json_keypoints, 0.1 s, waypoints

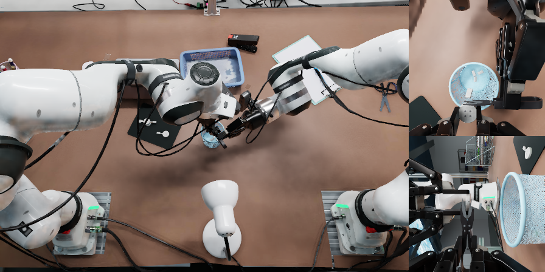R 249 -16 155, -49 87 0, 0 0 -100, 17. L 285 35 165, 1 -1 -100, -84 -54 0, 27. Camera -46 29 1028, 32 2 -95, -1 -100 -2
{"right": {"points": [307.3, -120.7, 154.9, 248.9, -15.9, 173.3, 248.7, -16.0, 136.4]}, "left": {"points": [284.7, 36.0, 284.5, 265.8, 22.7, 164.5, 305.1, 47.7, 164.6]}}

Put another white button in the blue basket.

{"right": {"points": [305.6, -119.9, 155.5, 246.9, -15.2, 173.6, 246.8, -15.3, 137.0]}, "left": {"points": [283.5, 36.3, 284.9, 275.0, 30.2, 164.9, 292.2, 41.2, 164.9]}}
